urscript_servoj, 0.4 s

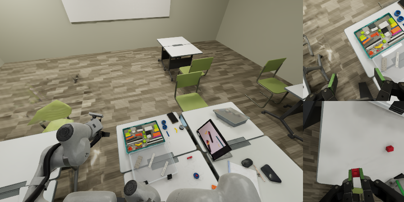R joints 45 -8 39 -154 19 135 24, 11 43 93, -17 -19 -97, 72 -69 1, 19. L joints 5 -63 5 -160 1 126 11, 351 356 395, 49 -1 -87, -2 -100 -1, 88. Camera -55 5 1137, 70 4 -71, 7 -100 1
servoj([0.7936, -0.1348, 0.6883, -2.6949, 0.3337, 2.3562, 0.4230]) # right
rq_move(200) # right
servoj([0.0834, -1.0987, 0.0940, -2.7863, 0.0112, 2.1996, 0.1875]) # left
rq_move(0) # left

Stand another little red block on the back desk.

servoj([0.7959, -0.1571, 0.6759, -2.6888, 0.3501, 2.3238, 0.4041]) # right
rq_move(254) # right
